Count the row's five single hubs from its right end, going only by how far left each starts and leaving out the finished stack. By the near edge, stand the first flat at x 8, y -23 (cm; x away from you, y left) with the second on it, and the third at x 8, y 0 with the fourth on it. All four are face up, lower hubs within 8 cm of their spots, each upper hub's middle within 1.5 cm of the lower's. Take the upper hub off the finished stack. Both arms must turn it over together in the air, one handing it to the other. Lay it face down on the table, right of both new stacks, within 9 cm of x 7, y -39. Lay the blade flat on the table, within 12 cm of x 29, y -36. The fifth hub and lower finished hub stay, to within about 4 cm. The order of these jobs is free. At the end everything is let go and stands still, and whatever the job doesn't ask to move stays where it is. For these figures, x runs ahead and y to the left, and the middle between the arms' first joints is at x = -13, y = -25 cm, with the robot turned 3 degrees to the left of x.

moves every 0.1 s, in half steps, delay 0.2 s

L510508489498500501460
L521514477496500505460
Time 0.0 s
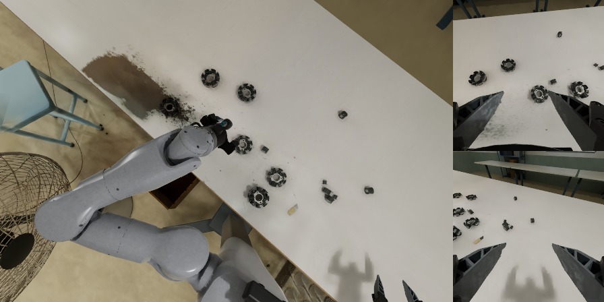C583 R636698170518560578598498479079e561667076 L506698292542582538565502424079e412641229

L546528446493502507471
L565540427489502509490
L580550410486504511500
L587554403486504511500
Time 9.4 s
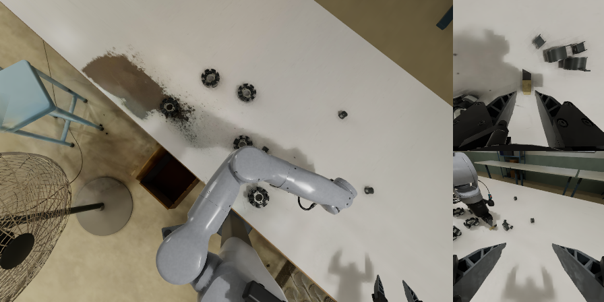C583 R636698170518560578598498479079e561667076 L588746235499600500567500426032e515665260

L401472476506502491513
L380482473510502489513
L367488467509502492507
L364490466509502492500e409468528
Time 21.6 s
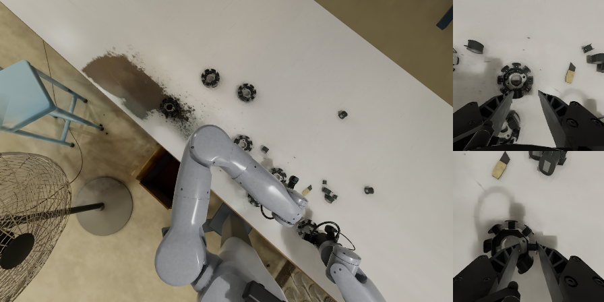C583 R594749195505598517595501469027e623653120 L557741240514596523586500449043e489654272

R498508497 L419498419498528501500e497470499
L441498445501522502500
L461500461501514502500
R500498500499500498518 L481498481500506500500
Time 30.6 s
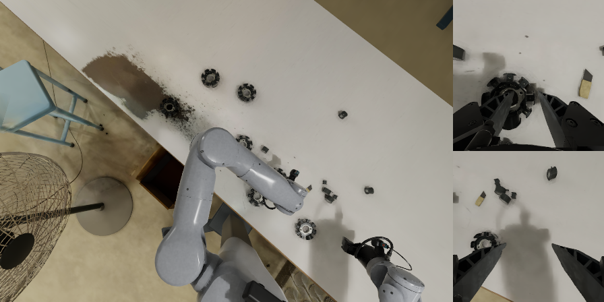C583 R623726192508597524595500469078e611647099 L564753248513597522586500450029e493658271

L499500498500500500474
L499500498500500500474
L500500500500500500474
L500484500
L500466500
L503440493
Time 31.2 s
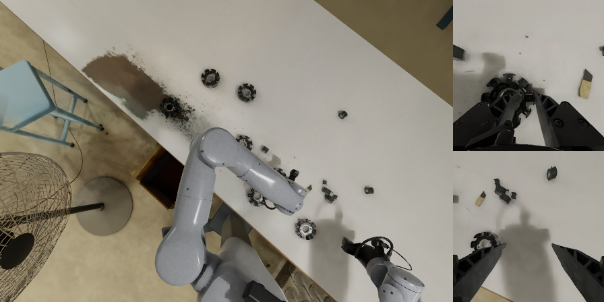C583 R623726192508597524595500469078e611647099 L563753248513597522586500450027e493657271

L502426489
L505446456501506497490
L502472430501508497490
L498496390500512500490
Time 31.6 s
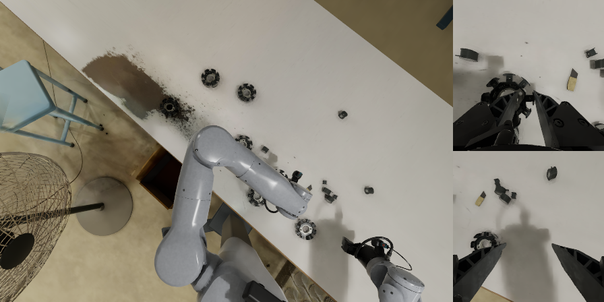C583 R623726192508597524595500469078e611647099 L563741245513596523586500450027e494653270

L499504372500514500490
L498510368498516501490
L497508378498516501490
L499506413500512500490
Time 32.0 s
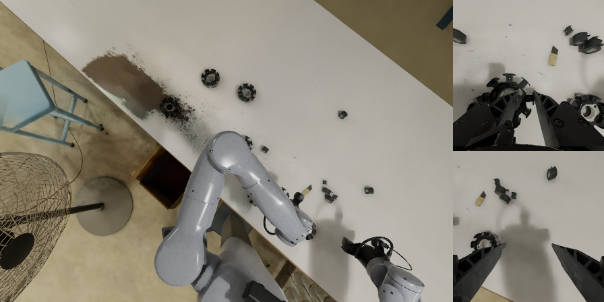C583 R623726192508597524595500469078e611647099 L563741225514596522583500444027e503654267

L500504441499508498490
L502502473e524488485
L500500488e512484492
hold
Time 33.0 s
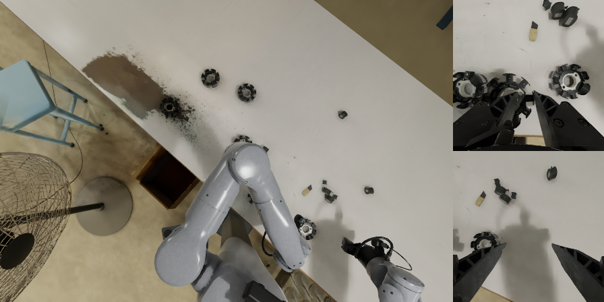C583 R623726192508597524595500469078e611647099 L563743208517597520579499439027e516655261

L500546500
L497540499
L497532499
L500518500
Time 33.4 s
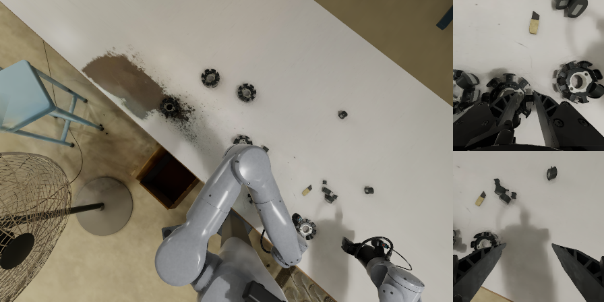C583 R623726192508597524595500469078e611647099 L562751208516597520579499439027e517658260

L501506502e505496497
Le505492497
hold
hold
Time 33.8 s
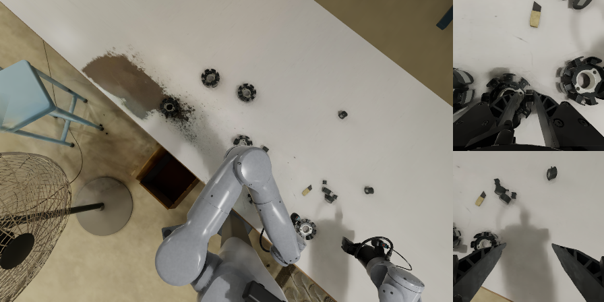C583 R623726192508597524595500469078e611647099 L562753208516597520579499439027e517659260

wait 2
L500500500500500500517
L500500500500500500517
L500484500500500500515
L500468500
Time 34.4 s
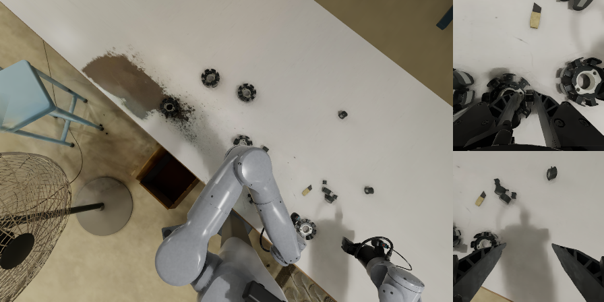C583 R623726192508597524595500469078e611647099 L562753209516597520579500439034e517658260

L499446506
L494432513
L482450542500498500500
L468476568
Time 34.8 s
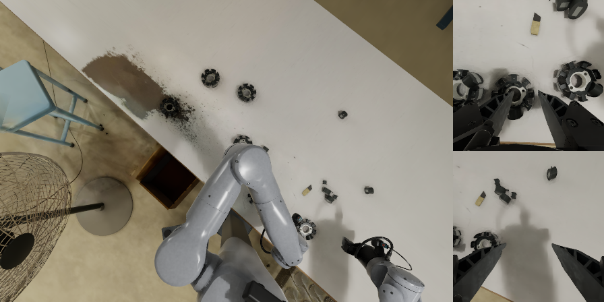C583 R623726192508597524595500469078e611647099 L561743210515597520579500439043e513654262

L449492595500494500500
L438498611502494499500
L433500622500492500500
L431500621500492500500
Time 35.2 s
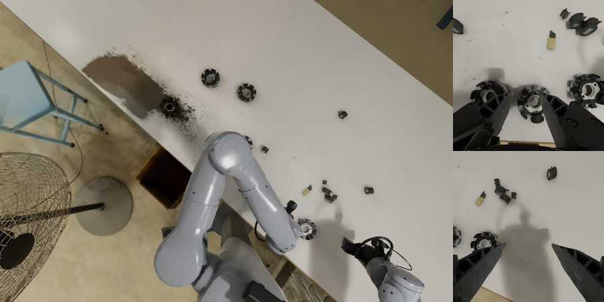C583 R623726192508597524595500469078e611647099 L555740224516597520580500440043e499649268

L433500622500492500500
L431500618501492502500e361502495
L433500622500490500500e368508483
L432502620500490500500
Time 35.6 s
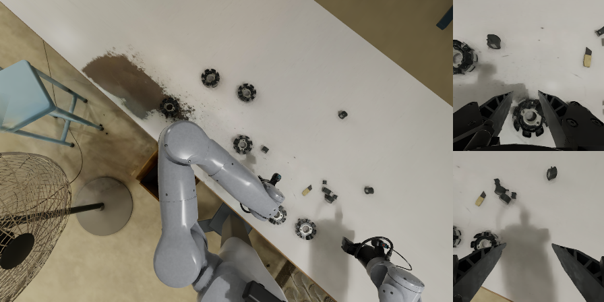C583 R623726192508597524595500469078e611647099 L540740251515596521581500442043e469645271

L438500614500490500500
L441500605500490500500
L457500578502492499500
L470500550
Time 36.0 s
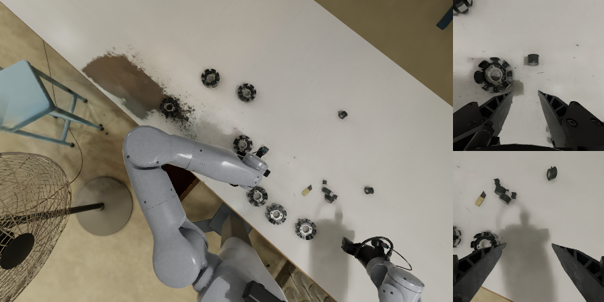C583 R623726192508597524595500469078e611647099 L530740270514597521583500445043e450646268

L485502521
L494502509
hold
hold
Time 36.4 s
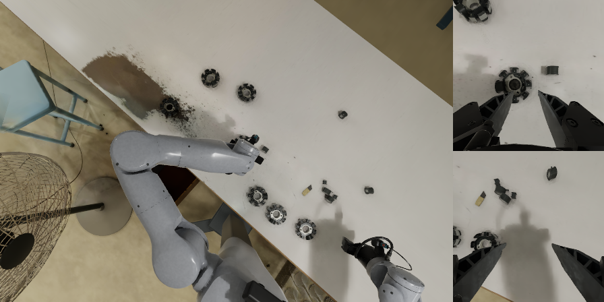C583 R623726192508597524595500469078e611647099 L525740279514596522585500447043e444646265

L505514511498498501500
L511526524498496501500
L512540523
L508550516501496502500
L502552506
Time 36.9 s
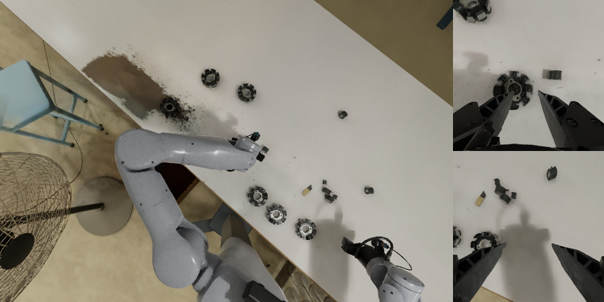C583 R623726192508597524595500469078e611647099 L527744282514597522586499449043e447647266

L499546498
L498526497
L498510497
L500502500500502500460
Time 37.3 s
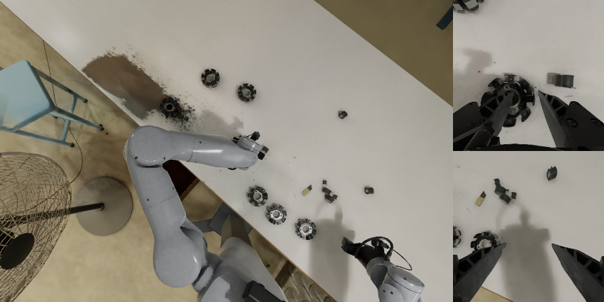C583 R623726192508597524595500469078e611647099 L527753284513597523587500450043e451649268

L500500500500502500460
L499500498500500500471
L499500498500500500474
L499500498500500500474
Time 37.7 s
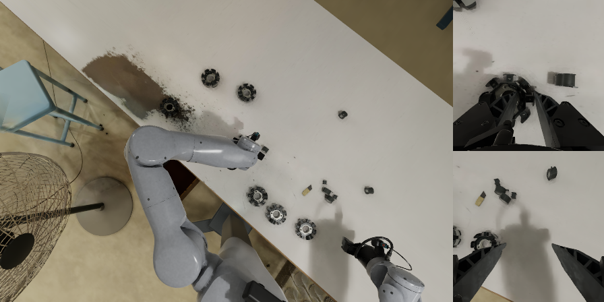C583 R623726192508597524595500469078e611647099 L527753284513597523586500449028e451650268

L499500498500500500474
L499484498
L499466498
L506438494
L511420488
L524438456501504497490
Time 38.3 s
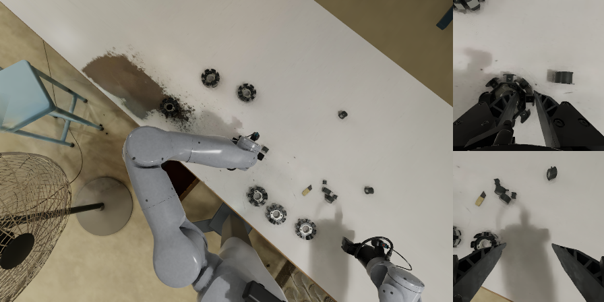C583 R623726192508597524595500469078e611647099 L526749283512597522586501450028e450648268

L531464426501506497490
L538484390500508500490
L544490376500510500490
L545494364500512500490e580512525
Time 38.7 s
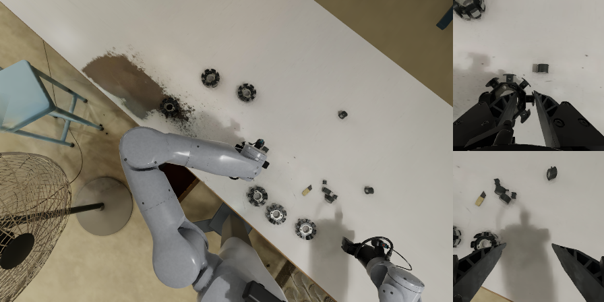C583 R623726192508597524595500469078e611647099 L530739272513597522586500449028e451645268

L544494365500512500490e597516521
L545496359497512499490
L544496362499512498490
L541496369499512498490
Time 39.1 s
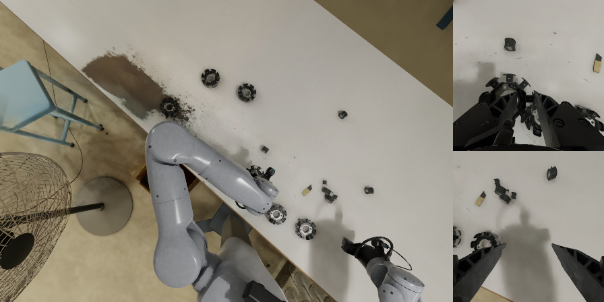C583 R623726192508597524595500469078e611647099 L539738246514597522584501445028e469647272

L538496375498512501490
L530496409498510501490
L521498441499508498490e570490479
L510498475e535484487
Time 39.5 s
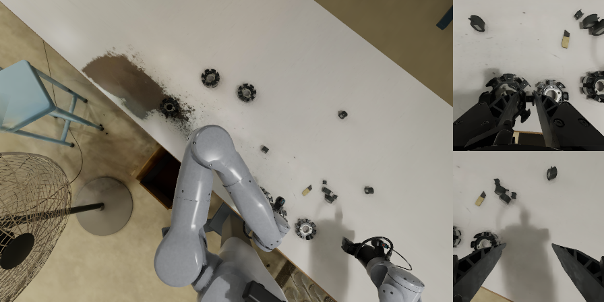C583 R623726192508597524595500469078e611647099 L547737220515597521580500440028e494649270

L504498495
hold
hold
hold
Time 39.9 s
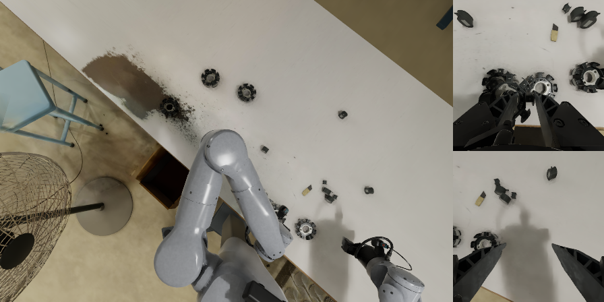C583 R623726192508597524595500469078e611647099 L548737217516597520579500439028e501648268

L516500492
L531502482
L556504461
L572506449
L557516459
L534526476
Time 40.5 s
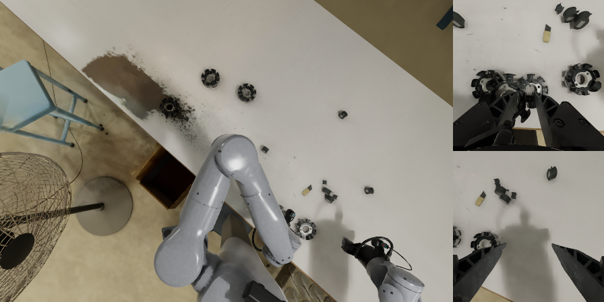C583 R623726192508597524595500469078e611647099 L556738212516597521579500439028e508650265

L512532490
L504532495
L499520498
L499506498
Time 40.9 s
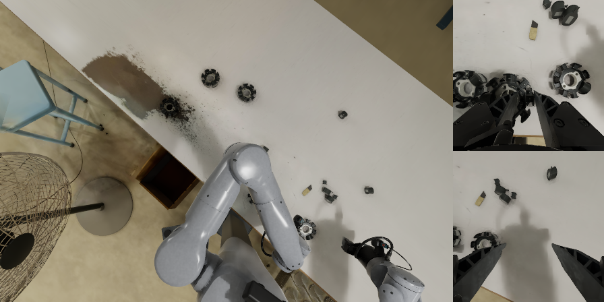C583 R623726192508597524595500469078e611647099 L562743208516596521579500439028e516654261

hold
hold
L502500499500500500516
L502500499500500500516
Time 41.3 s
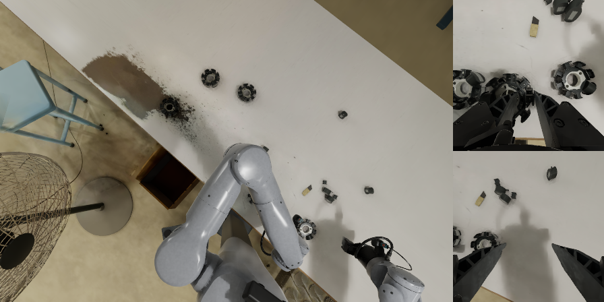C583 R623726192508597524595500469078e611647099 L562745208516597521579500439028e516655260

L500480500500500500514
L500462500
L499448513
L496446527
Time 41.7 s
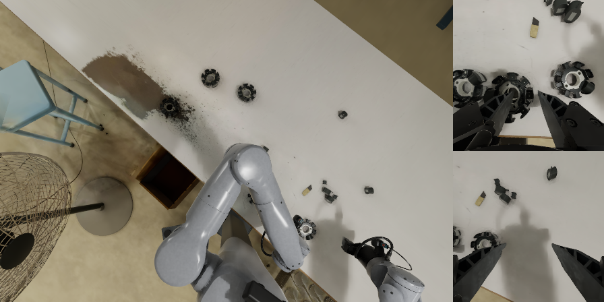C583 R623726192508597524595500469078e611647099 L562741208516597521579500439042e515653261

L486468566
L476490599
L464504628
L460506638
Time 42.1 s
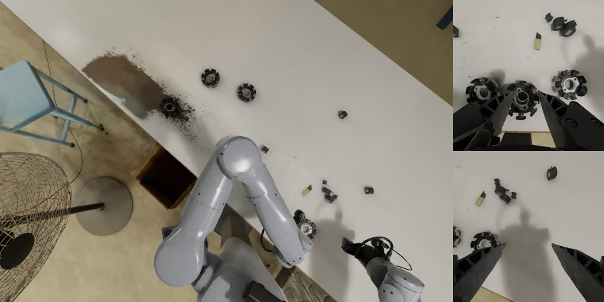C583 R623726192508597524595500469078e611647099 L560735217516597520578500438042e506649265

L459506643
L459506643
L460506645
L460506645
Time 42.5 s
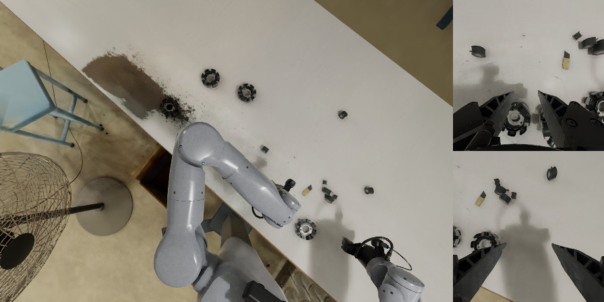C583 R623726192508597524595500469078e611647099 L553736243517597520578500437042e482646272

L460506645
L459508643e430516491
L459508643e444520491
L460508640
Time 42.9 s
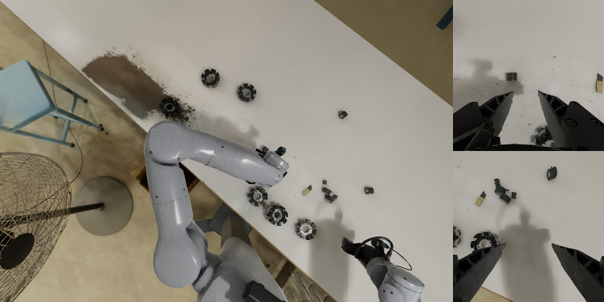C583 R623726192508597524595500469078e611647099 L546737272516597520578500437042e464645271

L461506642
L460508640
L457510640
L457510640
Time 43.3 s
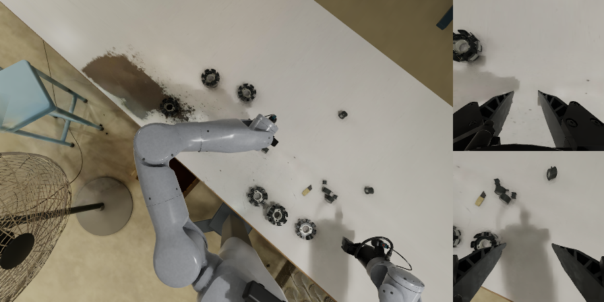C583 R623726192508597524595500469078e611647099 L538739303517596520578500437042e458648270

L462508634
L466506624
L475506590
L481504560
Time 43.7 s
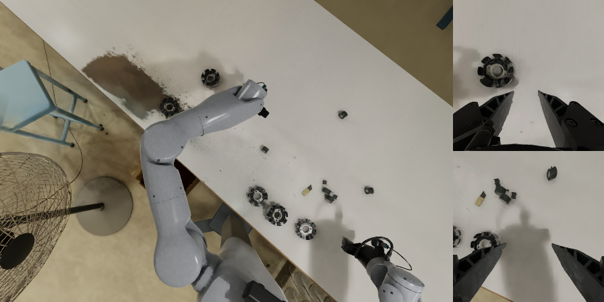C583 R623726192508597524595500469078e611647099 L531740327517596520578500438042e461650271

L493502526
L497502509e513492501
Le507492500
hold
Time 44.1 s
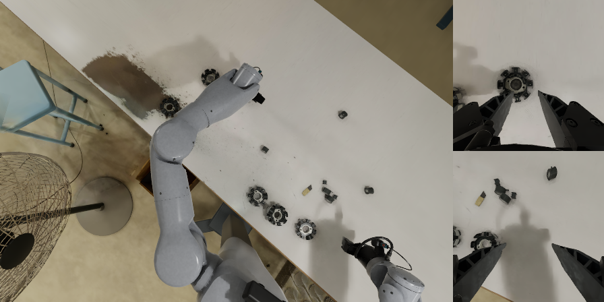C583 R623726192508597524595500469078e611647099 L528740338516596521579500439042e466652272

hold
hold
L508512512
L517524522
L516544518
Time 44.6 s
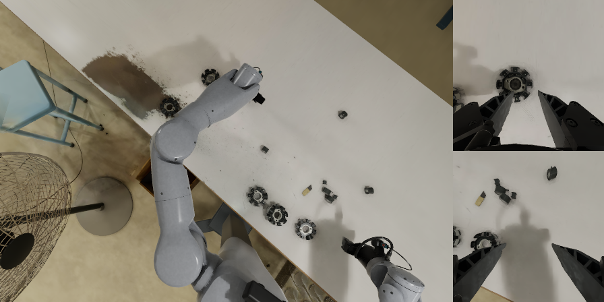C583 R623726192508597524595500469078e611647099 L529741338516596521579500439042e468652272

L510554512
L502554503e538520499
L500548500e531514499
L496526500
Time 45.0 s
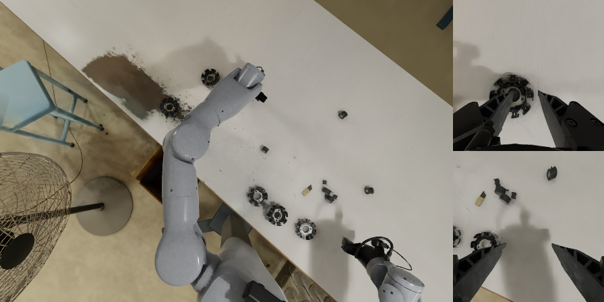C583 R623726192508597524595500469078e611647099 L532749342517596521579499439042e476656273

L497510499
L499502498500500500460
L499500498500500500460
L499502498498500501472
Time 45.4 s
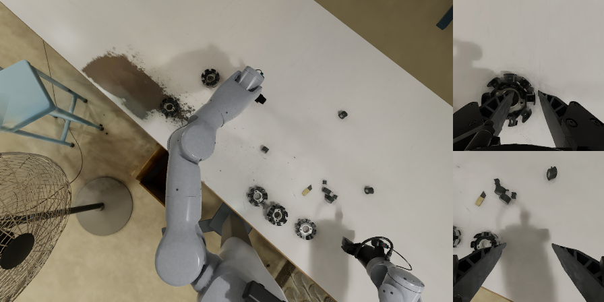C583 R623726192508597524595500469078e611647099 L532753342516596521579500439036e479657273

L499502498498500501474
L500500500500500500474
L499502498500500500474
hold
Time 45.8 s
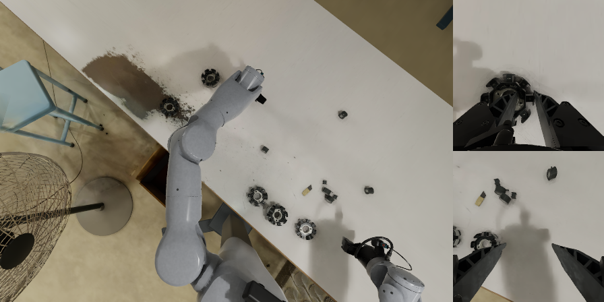C583 R623726192508597524595500469078e611647099 L532753342516597520579500439027e479657273

L499482498
L499462498
L497434492
L498422482501496497490
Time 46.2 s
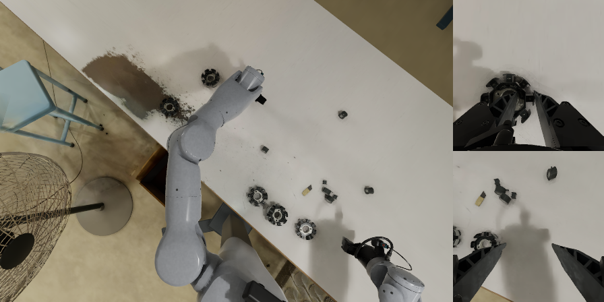C583 R623726192508597524595500469078e611647099 L531751341515597520579500439027e477656273

L492448443501492497490
L484480408501488497490e418454487
L473502373497486499490e409466480
L464506364498484501490
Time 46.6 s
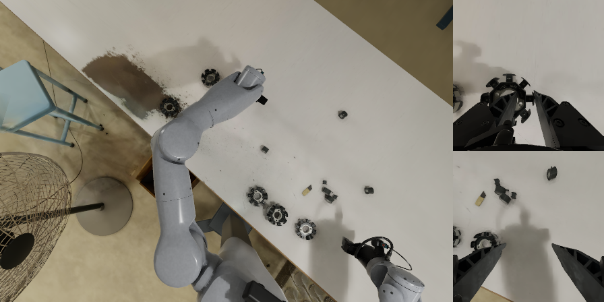C583 R623726192508597524595500469078e611647099 L529741331515596522583500444027e465648271

L468510354498484497490
L468510354498486497490
L468510354497486499490
L469510356497484499490
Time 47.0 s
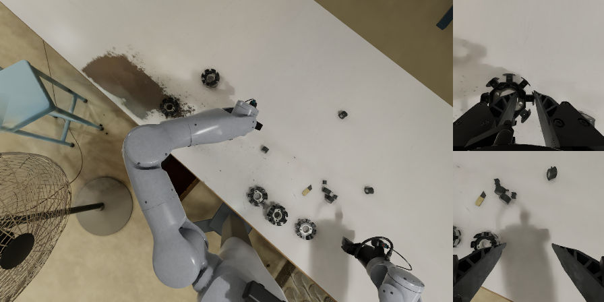C583 R623726192508597524595500469078e611647099 L522743304511596524589501455027e449645267

L471510359497484499490
L471510366497486499490e461528480
L478508400497490499490e474524486
L486506430496494498490
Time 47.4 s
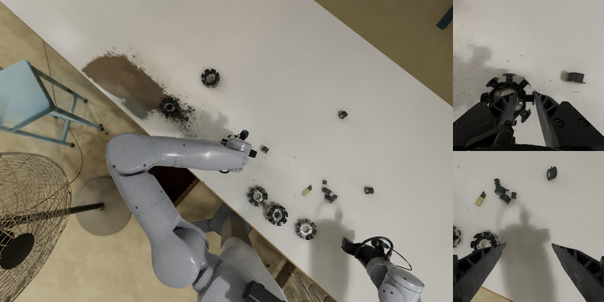C583 R623726192508597524595500469078e611647099 L515745277508596526594501467027e440647263

L495502470
L497502488
hold
hold
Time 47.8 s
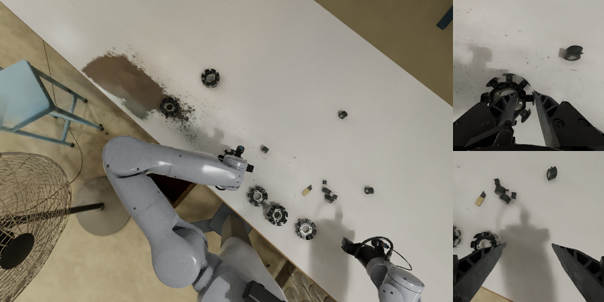C583 R623726192508597524595500469078e611647099 L514745269508597524595500469027e437650261

L498516489
L496530479
L496540479
L498538489
L496524498
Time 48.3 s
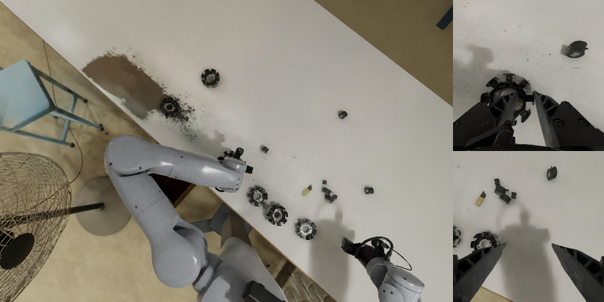C583 R623726192508597524595500469078e611647099 L513749267508597525595499470027e438651262

L498508497
hold
hold
L500500500500500500517
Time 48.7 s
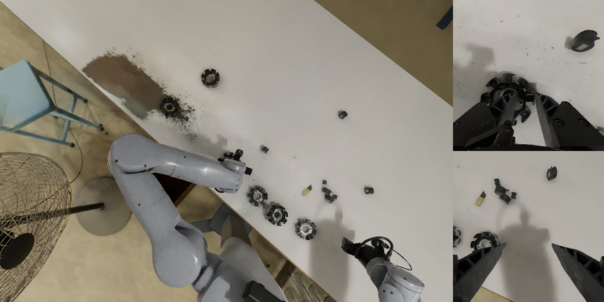C583 R623726192508597524595500469078e611647099 L513753266508597524595500469027e440652263

L500500500500500500517
L500480500500500500514
L499462498
L500442512
L499432524
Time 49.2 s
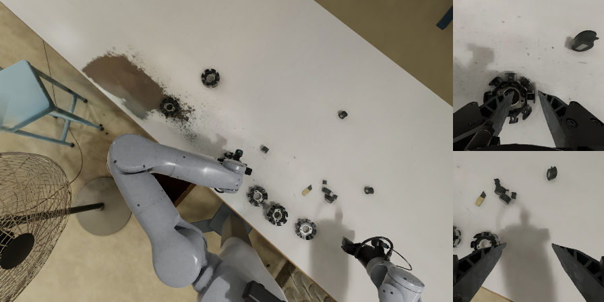C583 R623726192508597524595500469078e611647099 L512749266507597524595500469043e438651262

L491452568505500497500
L481478603505500497500
L466496629
L463498643503498498500
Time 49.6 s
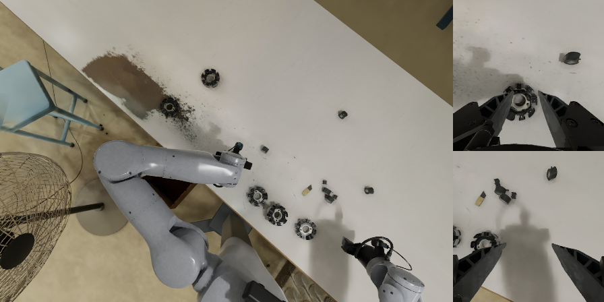C583 R623726192508597524595500469078e611647099 L511741274508597525595500468043e433650258

L462498648506498498500
L460496648506496498500
L460496645
L460498645504498500500
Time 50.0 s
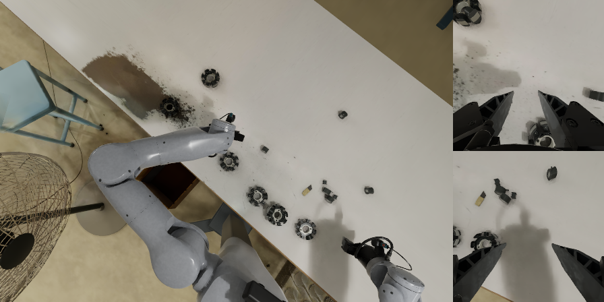C583 R623726192508597524595500469078e611647099 L503741305510596527594499467043e432650257

L462500644e544506531
L461502642503500501500e554510536
L464504635
L462502629504498502500
